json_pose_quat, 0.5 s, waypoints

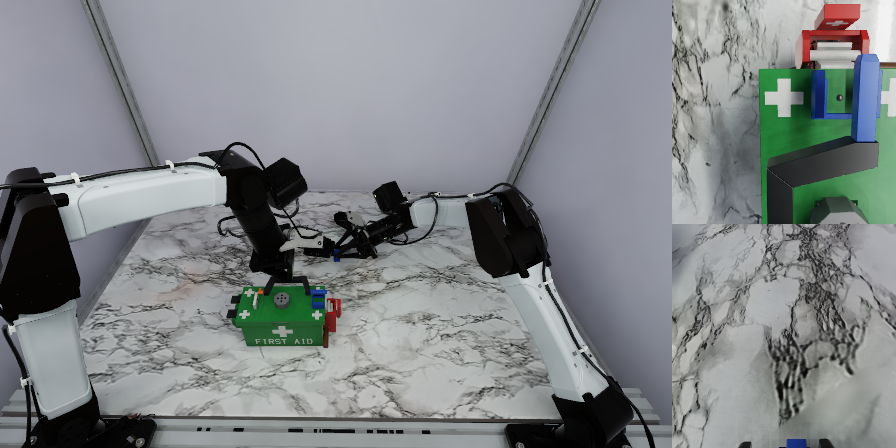R 436 -13 35, -11 87 -49, 99 12 -1, 27. L 253 92 145, 0 -26 -96, -100 -2 1, 9. Camera -175 -1 643, 76 0 -65, 1 -100 1
{"right": {"position": [0.436, -0.013, 0.035], "rotation": [0.383, -0.575, -0.642, -0.332], "gripper": 0.027}, "left": {"position": [0.253, 0.092, 0.145], "rotation": [0.096, 0.708, -0.693, 0.093], "gripper": 0.009}}

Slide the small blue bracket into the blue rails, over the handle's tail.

{"right": {"position": [0.440, -0.014, 0.033], "rotation": [0.374, -0.582, -0.640, -0.335]}, "left": {"gripper": 0.000}}
